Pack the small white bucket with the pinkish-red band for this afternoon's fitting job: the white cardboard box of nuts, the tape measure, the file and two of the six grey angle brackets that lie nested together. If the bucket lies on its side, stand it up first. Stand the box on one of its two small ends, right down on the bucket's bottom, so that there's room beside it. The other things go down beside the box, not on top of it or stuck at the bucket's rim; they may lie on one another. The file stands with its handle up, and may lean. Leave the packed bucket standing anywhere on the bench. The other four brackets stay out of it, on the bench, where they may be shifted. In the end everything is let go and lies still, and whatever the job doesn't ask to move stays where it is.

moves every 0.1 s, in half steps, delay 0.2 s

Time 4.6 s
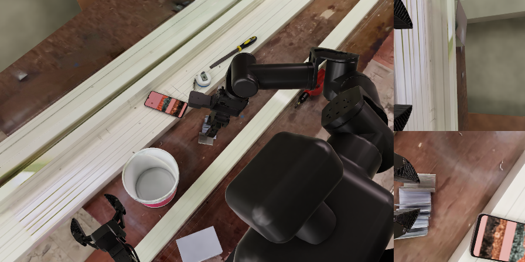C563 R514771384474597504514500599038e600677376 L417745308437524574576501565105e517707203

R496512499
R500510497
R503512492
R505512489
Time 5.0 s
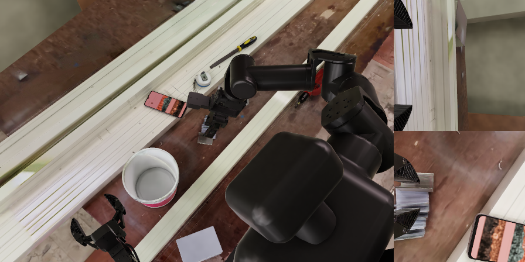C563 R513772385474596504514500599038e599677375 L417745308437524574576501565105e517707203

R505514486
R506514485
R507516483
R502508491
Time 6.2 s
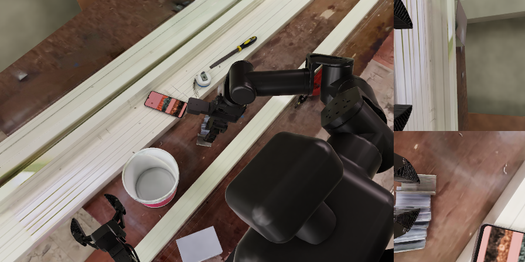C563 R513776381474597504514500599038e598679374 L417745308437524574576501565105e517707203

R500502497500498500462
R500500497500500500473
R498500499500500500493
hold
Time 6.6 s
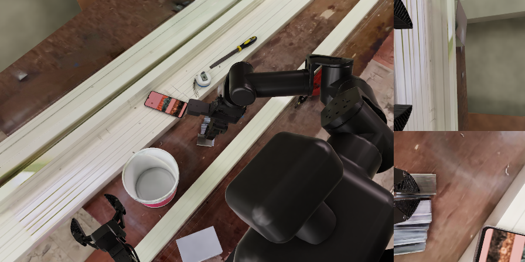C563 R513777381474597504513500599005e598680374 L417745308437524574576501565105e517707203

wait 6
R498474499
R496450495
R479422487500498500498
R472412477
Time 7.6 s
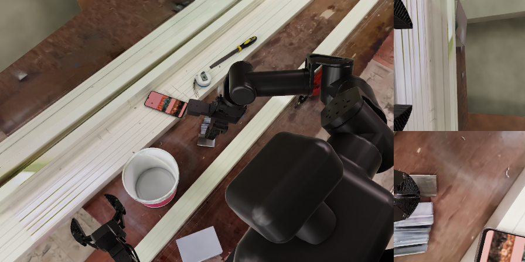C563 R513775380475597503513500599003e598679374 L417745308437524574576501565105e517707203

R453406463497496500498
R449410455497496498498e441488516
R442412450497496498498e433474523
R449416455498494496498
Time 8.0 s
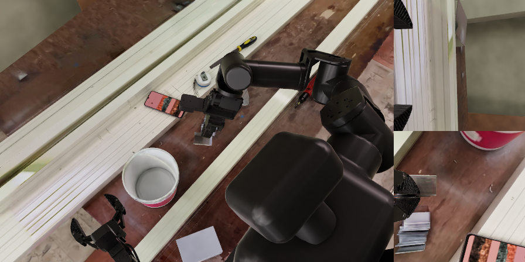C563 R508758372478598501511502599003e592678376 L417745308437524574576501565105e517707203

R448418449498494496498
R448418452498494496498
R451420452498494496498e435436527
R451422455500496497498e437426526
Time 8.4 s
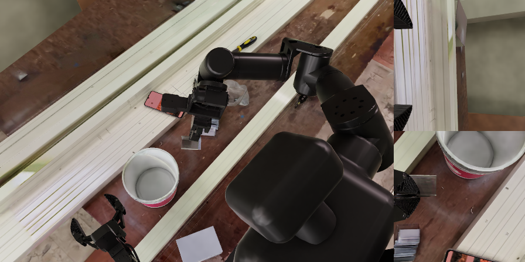C563 R498740361481598497508505600003e579672380 L417745308437524574576501565105e517707203

R462434464501496498498
R469446468500494497498
R483472483e474466505
R491490498e491478506
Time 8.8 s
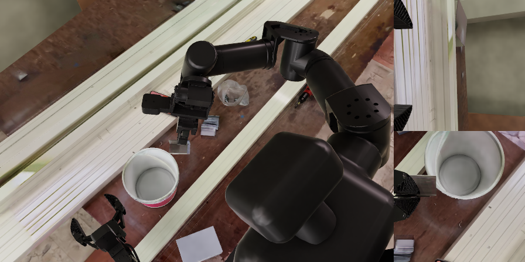C563 R490726351484598494505507600003e568662384 L417745308437524574576501565105e517707203

R501498506
hold
hold
R487504491e489504495
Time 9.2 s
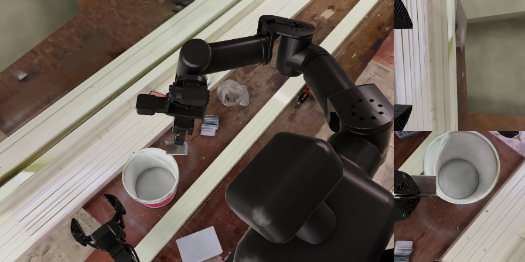C563 R488724350484599494504507600003e563658384 L417745308437524574576501565105e517707203

R460516463e459514482
R430532426e424526462
R414540397e404532445
R415540386e402530433
R432530396e417522437
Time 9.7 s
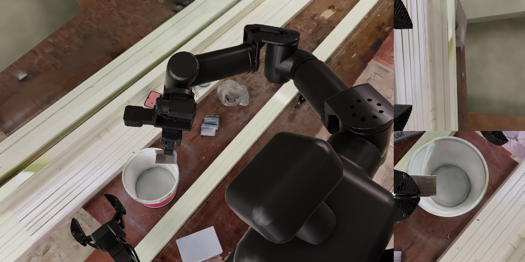C563 R478728340484599494504506600003e554661379 L417745308437524574576501565105e517707203

R459520430e450514456
R484510471e480506480
R496504495
hold
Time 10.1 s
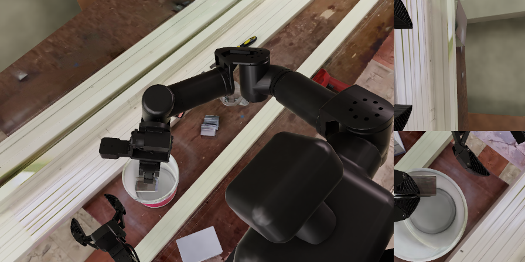C563 R466732323484599494504507600003e540665369 L417745308437524574576501565105e517707203

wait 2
R500512503
R499524504
R502526504
R502526501e501492506
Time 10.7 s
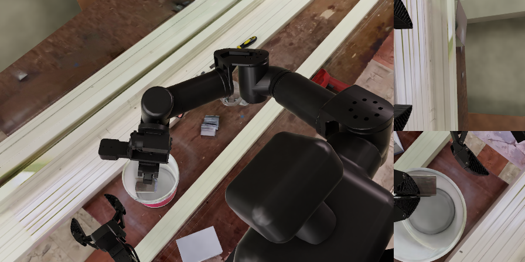C563 R465734323484599494504507600003e539665368 L417745308437524574576501565105e517707203

R502528501e499490504
R501528508
R502530504
R503532500
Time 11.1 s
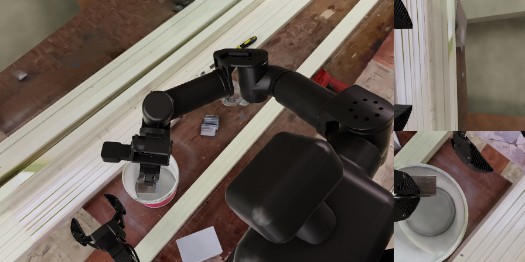C563 R465740324484599494504507600003e540666368 L417745308437524574576501565105e517707203

R502528497
R501526498
R501528498
R504532498
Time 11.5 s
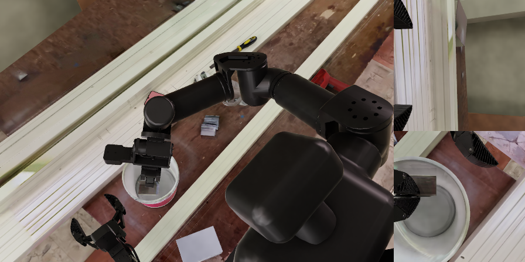C563 R465745324484599494504507600003e540668367 L417745308437524574576501565105e517707203

R504532498
R502530497
R501530498
R501530498
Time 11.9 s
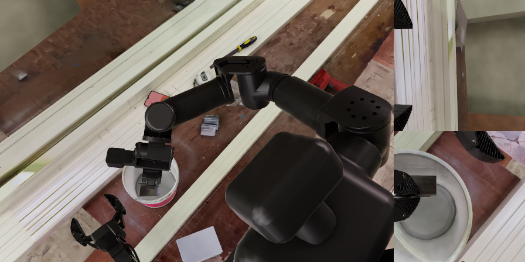C563 R465751324484599494504507600003e540670366 L417745308437524574576501565105e517707203

R503530500
R502530497
R502530497
R502530497e497500498
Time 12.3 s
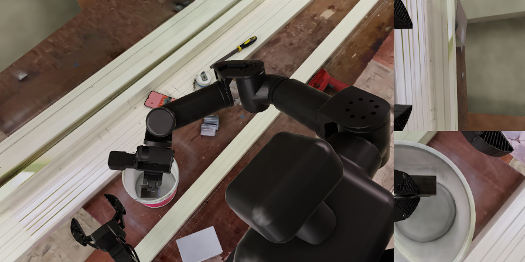C563 R465757324484599494504507600003e540672364 L417745308437524574576501565105e517707203

R501530498e497500498
R500526503
R502522501
R503520500
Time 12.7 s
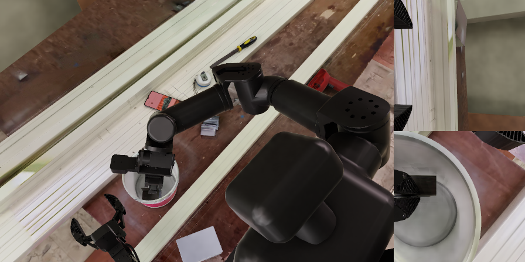C563 R465763324484599494504507600003e539673363 L417745308437524574576501565105e517707203

R501518498
R501518498
R501518498
R501516498
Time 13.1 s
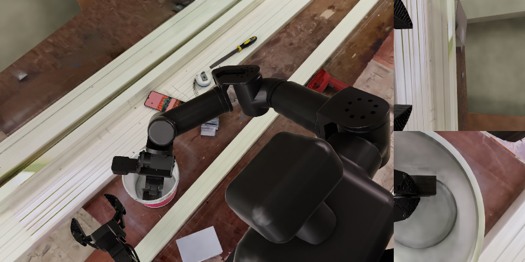C563 R465767324484599494504507600003e539674362 L417745308437524574576501565105e517707203

R501512498
R501512498
R501512498
R501510498
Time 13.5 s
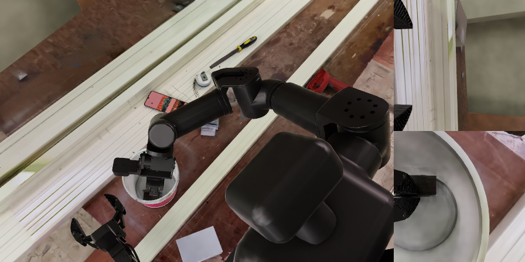C563 R465770324484599494504507600003e539674361 L417745308437524574576501565105e517707203

R501510498
R501508498
R502508497
R501508498
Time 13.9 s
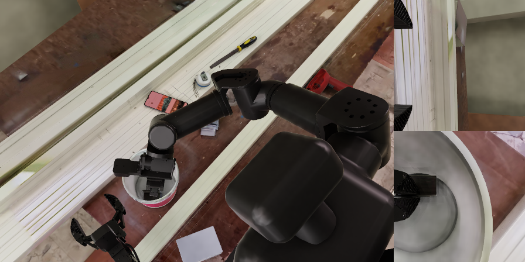C563 R465772324484599494504507600003e539675361 L417745308437524574576501565105e517707203

R501510498
R501510498
R501510498
R500508497
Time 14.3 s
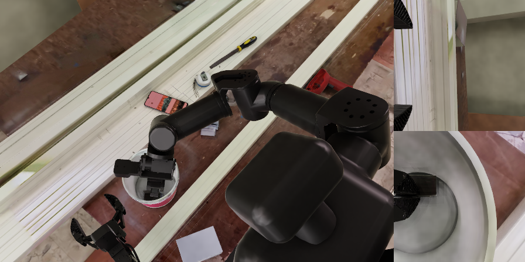C563 R465773324484599494504507600003e538675360 L417745308437524574576501565105e517707203

R500508497
R501508498
R502506497
hold
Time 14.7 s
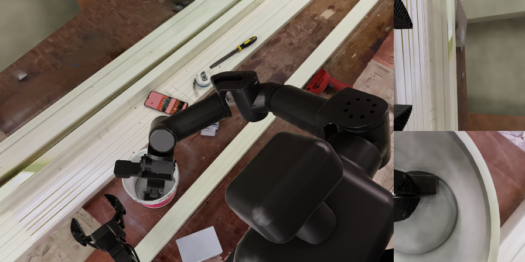C563 R465775324484599494504507600003e538676359 L417745308437524574576501565105e517707203

hold
hold
R501500498500500500514
R501500498500500500513
R501500498500500500510
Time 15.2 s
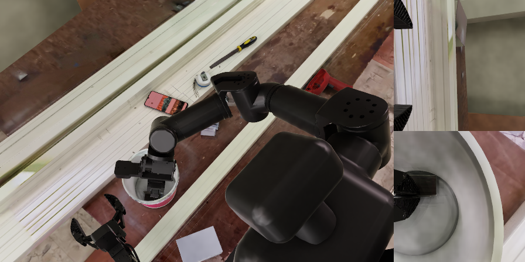C563 R465775324484599494504507600004e538676359 L417745308437524574576501565105e517707203

hold
hold
hold
hold
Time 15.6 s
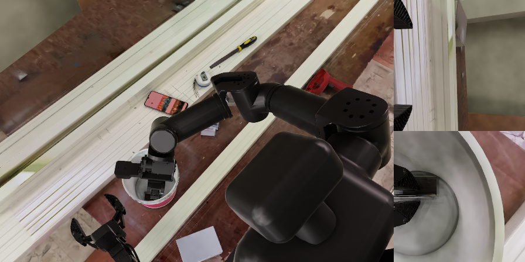C563 R465775324484599494504507600014e538676360 L417745308437524574576501565105e517707203

R500468500
R500436500
R492404501
R493392502
R492386504
R492386504
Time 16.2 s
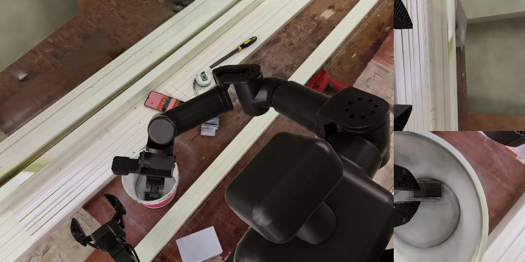C563 R466762323486599494504507600014e539672363 L417745308437524574576501565105e517707203

R493398510502506504505
R497410518505510506505
R504432528510520507515
R506446532514528508513e527470535
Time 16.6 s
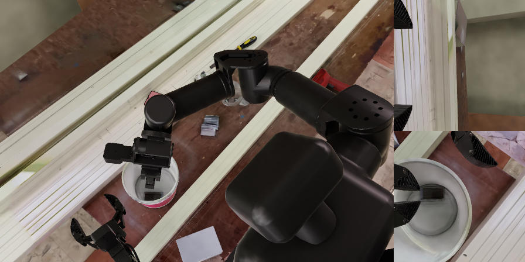C563 R466741324484599495507506600017e541665369 L417745308437524574576501565105e517707203

R512456534516530509520e527466535
R514456538517528510514
R514458535514530508520
R514456532514530508515e516472519
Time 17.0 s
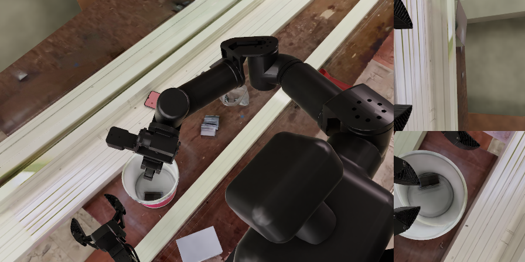C563 R468730332479597509528497596035e546660375 L417745308437524574576501565105e517707203

R512456531514530508521e507450520
R513454537516530509515
R513456539516530509520
R513456539518530509514e484396508
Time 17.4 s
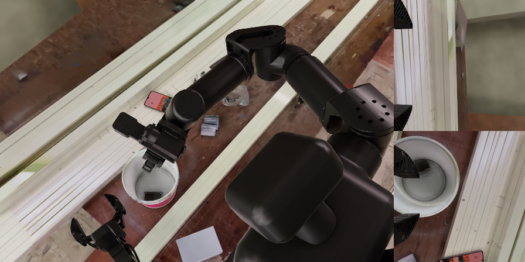C563 R470721339478594524550490586057e548653379 L417745308437524574576501565105e517707203

R511460535517526507517e480400500
R509462532515522506511
R505478521509512504507
R501492506
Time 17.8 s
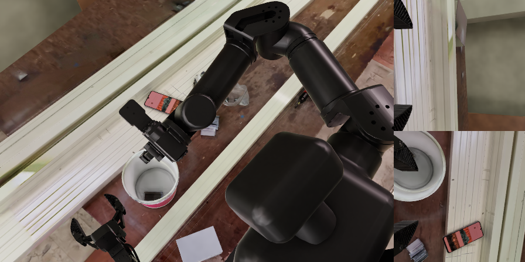C563 R473713346480590538568485572077e546638380 L417745308437524574576501565105e517707203

Re498488499
Re498488499
hold
hold
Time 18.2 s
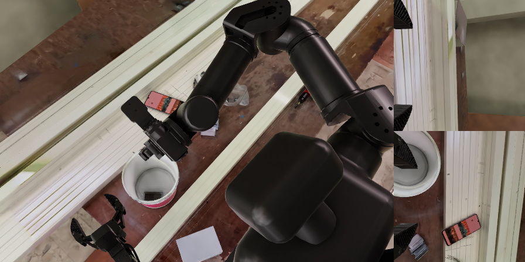C563 R474711347480589541571484569082e546633380 L417745308437524574576501565105e517707203

hold
R495504506500504500500e498502499
R490520527499514502500e500512500
R483542560498528503500e502526501
R483564591500540503500e502538501
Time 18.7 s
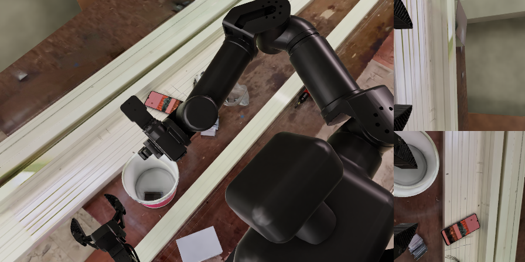C563 R473712348480589542572484567082e545634380 L417745308437524574576501565105e517707203

R490582622502552504500e503548500
R504596644506558505500e504556498
R527604666514562505500e508562496
R550606678518562506500e509566494
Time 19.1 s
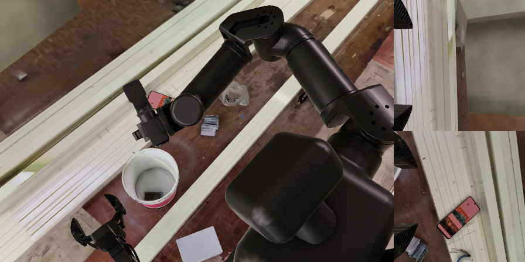C563 R470725368490588547590488542082e546641379 L417745308437524574576501565105e517707203

R574600686525560506500e513566492
R598586688532556504500e514566491
R614570676533550502500e515564489
R619548656536542502500e517558487
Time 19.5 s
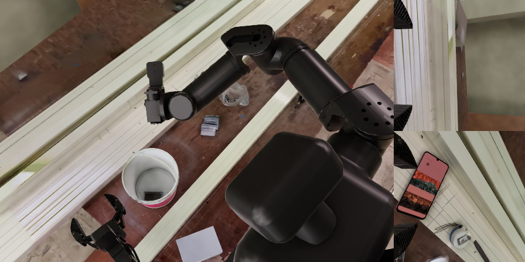C563 R480744405508580560600491498082e547653378 L417745308437524574576501565105e517707203

R615528634537536500500e517550487
R601514606531526498500e514542488
R576506576523518499500e512530491
R547500544516510499500e508518496
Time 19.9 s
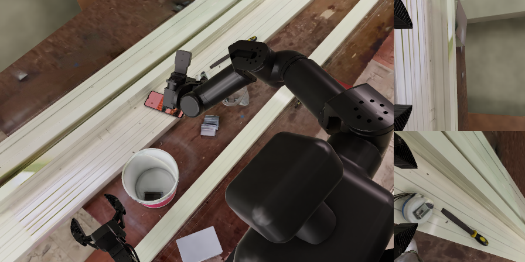C563 R502752436526563573595497469082e550664376 L417745308437524574576501565105e517707203

R523500517506504499500e504508498
R506502502
hold
hold
